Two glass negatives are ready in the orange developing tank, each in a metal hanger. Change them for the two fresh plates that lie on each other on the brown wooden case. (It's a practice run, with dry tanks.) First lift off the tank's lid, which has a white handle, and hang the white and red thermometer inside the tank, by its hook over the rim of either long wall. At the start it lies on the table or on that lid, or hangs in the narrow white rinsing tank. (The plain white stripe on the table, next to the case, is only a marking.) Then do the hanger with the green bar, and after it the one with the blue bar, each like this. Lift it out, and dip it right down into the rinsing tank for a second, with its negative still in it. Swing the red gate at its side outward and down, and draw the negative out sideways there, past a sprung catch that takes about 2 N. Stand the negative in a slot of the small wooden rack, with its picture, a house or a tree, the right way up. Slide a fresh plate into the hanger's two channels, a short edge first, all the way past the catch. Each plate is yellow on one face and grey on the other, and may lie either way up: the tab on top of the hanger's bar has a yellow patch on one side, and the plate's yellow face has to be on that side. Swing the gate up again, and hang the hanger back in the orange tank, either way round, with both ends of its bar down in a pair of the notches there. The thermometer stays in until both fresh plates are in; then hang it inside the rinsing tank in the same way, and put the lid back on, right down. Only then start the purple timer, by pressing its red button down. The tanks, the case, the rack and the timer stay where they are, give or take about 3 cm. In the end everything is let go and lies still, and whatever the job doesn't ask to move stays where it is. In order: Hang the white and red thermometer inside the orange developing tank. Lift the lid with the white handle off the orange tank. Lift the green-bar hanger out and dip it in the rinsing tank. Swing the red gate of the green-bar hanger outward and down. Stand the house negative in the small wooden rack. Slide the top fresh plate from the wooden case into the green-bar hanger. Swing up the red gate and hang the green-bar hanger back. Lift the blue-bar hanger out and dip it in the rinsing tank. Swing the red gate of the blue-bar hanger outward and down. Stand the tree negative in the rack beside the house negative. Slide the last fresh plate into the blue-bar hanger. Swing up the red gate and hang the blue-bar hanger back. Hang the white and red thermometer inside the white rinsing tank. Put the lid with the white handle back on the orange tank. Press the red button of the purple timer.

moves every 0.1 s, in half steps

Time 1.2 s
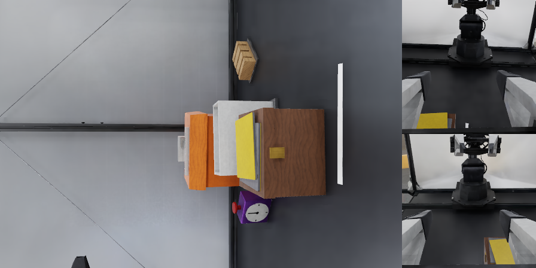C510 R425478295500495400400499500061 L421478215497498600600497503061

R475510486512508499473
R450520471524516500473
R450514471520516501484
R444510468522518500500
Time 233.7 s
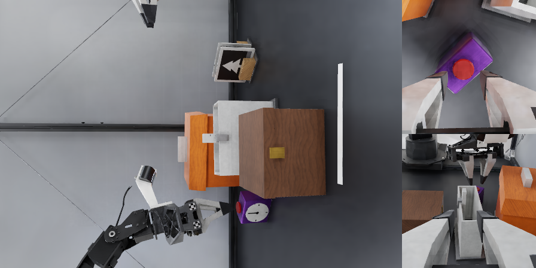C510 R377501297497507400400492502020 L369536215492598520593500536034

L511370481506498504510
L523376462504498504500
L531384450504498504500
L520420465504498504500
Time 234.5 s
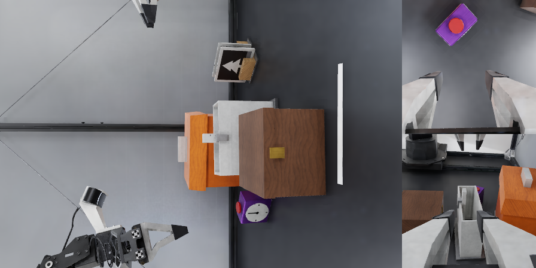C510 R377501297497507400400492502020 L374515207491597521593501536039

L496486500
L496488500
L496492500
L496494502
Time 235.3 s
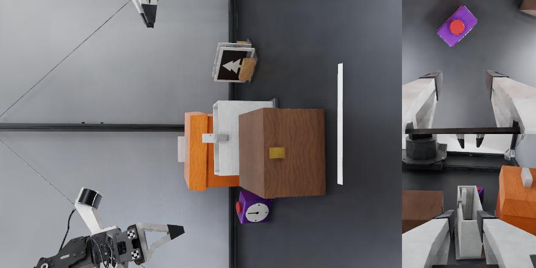C510 R377501297497507400400492502020 L374514207491597522593501536039

hold
hold
hold
hold
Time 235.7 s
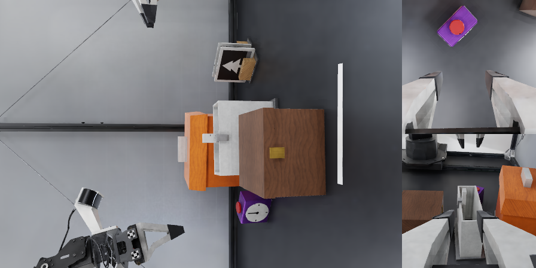C510 R377501297497507400400492502020 L374514207491597522593501536039

hold
hold
hold
hold
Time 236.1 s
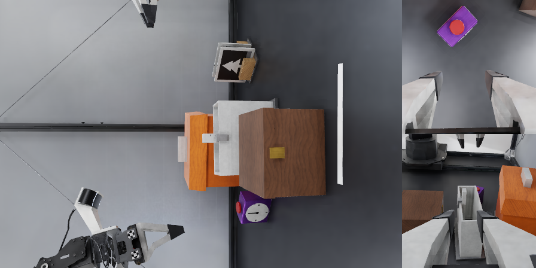C510 R377501297497507400400492502020 L374514208491597522593501536039

hold
hold
hold
hold
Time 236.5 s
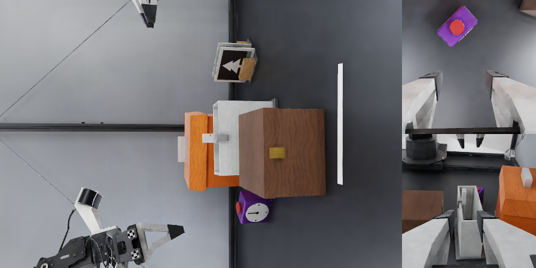C510 R377501297497507400400492502020 L374514208491597522593501536039

done
